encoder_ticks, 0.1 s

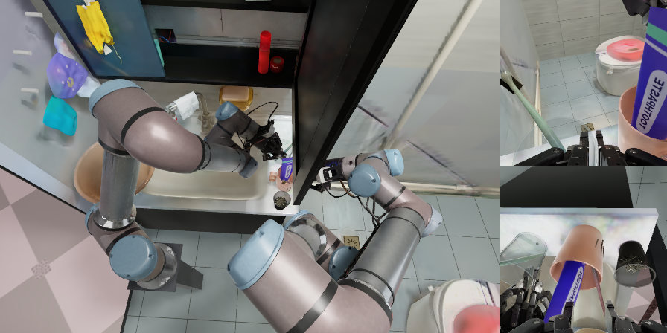R joints 46 -119 142 -85 -51 -141, 314 -190 166, 18 71 -69, -98 10 -15, 37. L joints 49 -58 115 -177 -133 234, 432 -140 88, -17 -75 -64, -96 27 -5, 9. Camera -97 -14 994, 46 0 -89, 5 -100 2
2575,692,3663,1079,1466,439,37,2600,1385,3362,36,534,4715,9

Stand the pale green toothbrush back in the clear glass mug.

2607,709,3655,925,1465,814,40,2589,1383,3345,78,526,4745,0
